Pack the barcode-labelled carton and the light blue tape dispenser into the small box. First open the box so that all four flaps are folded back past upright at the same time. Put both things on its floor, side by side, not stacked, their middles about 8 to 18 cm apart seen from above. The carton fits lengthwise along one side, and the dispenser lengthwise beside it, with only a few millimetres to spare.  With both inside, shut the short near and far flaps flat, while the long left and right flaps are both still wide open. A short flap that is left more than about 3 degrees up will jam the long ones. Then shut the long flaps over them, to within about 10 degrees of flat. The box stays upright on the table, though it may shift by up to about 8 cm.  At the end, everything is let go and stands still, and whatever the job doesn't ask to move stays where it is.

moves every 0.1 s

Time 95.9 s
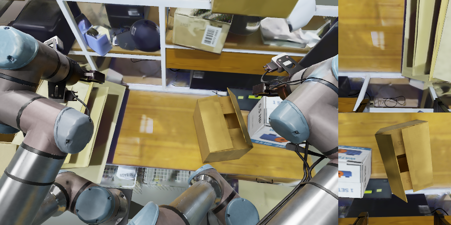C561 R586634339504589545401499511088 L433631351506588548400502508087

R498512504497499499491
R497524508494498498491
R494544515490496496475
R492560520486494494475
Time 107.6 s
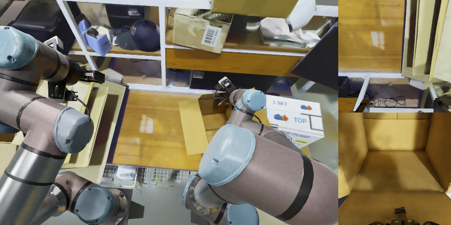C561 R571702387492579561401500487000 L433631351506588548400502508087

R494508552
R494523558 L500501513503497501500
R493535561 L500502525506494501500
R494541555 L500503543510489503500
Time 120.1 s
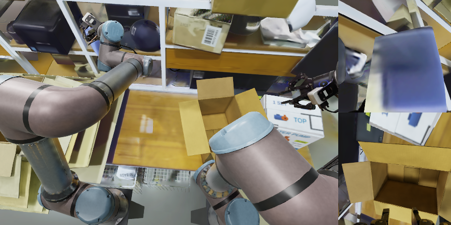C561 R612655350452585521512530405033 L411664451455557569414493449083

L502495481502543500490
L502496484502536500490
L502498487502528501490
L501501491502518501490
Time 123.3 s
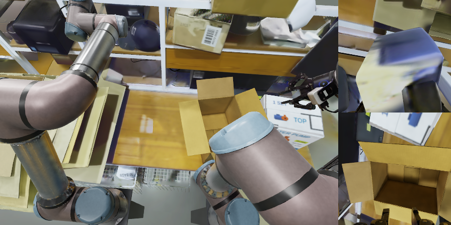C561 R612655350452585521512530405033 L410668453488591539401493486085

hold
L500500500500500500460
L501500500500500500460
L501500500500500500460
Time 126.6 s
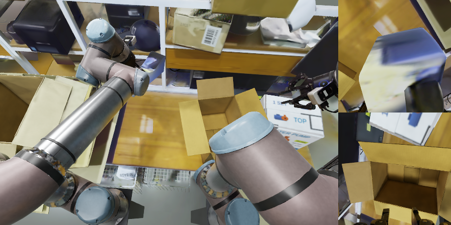C561 R612655350452585521512530405033 L471669391527592527431499572082

L598508464497556498490
L595507466496556498490
L592507466495556499490
L590507467495556499490
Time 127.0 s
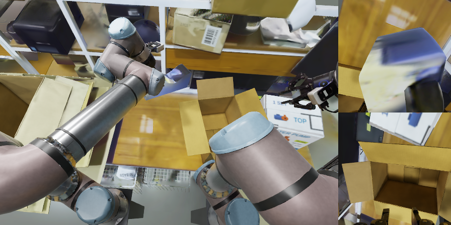C561 R612655350452585521512530405033 L494671383536593509471502596082

L588507467494556500490
L586508468494557500490
L585508468494557500490
L584510468494557500490
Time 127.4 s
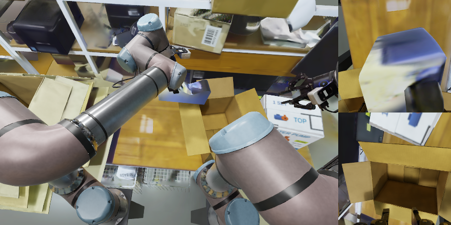C561 R612655350452585521512530405033 L512673376536593490512506599082

L584512469494557501490
L583515469493556502490
L583518469493556503490
L582523469493556505490
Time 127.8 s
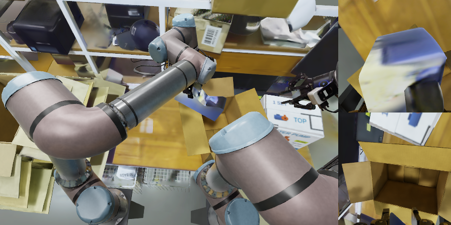C561 R612655350452585521512530405033 L535676368522592468560512579082

L581527469493556506490
L580531470494555507490
L579534470494555508490
L559527477495541506490
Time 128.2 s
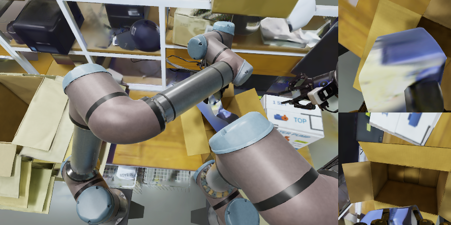C561 R612655350452585521512530405033 L554683362500591458588520543082

L540519484497528505490
L522511490498516503490
L511506495499508502490
L505503498499504501490
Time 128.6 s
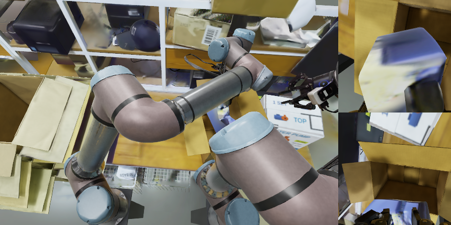C561 R612655350452585521512530405033 L562687359489590457594524526082

L503501499
hold
hold
hold
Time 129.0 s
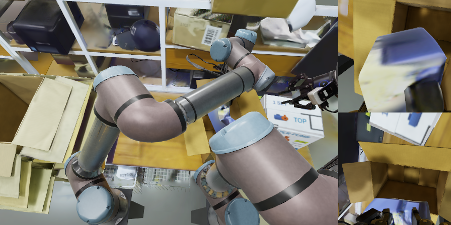C561 R612655350452585521512530405033 L562687359488589457594524525082

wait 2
L509505497500506501490
L519510493499514502490
L519510494499513502490
L516508494499511502490
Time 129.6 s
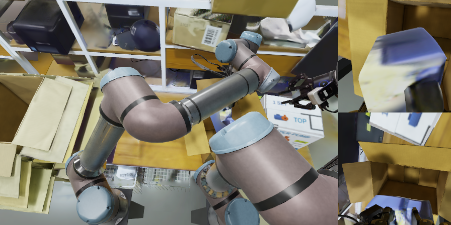C561 R612655350452585521512530405033 L565689358484589457595525518082

L509505497499507501490
L505503498500504501490
L502502499
hold
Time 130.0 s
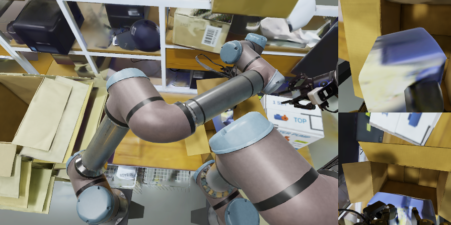C561 R612655350452585521512530405033 L567690357482589458596526513082

hold
hold
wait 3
L499512500
L498524499
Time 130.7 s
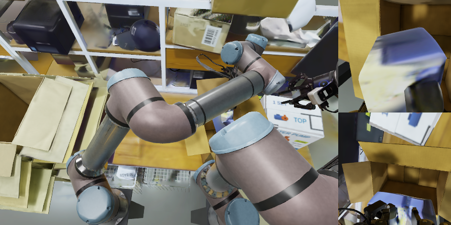C561 R612655350452585521512530405033 L567691357481589458596526513082

L496543498500500501490
L495558497
L494569496499500502490
L493576495
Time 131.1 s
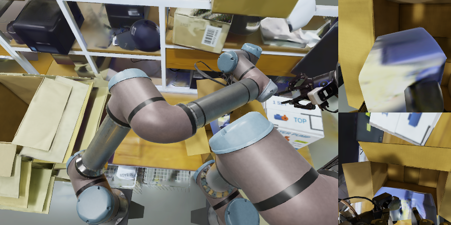C561 R612655350452585521512530405033 L566703356481589458595527513082

L494576495499500503490
L494575495
L494571496
L495568497
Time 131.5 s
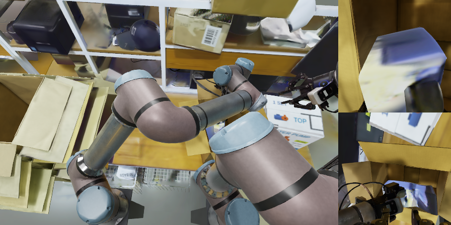C561 R612655350452585521512530405033 L565721355479588457595529513082

L495565498
L496564498
L496561498
L496559499
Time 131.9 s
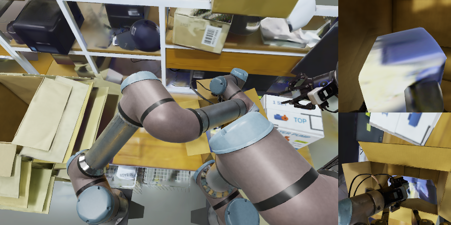C561 R612655350452585521512530405033 L564736355478588457595529512082

L496549499
L497539499
L498530500
L498523500
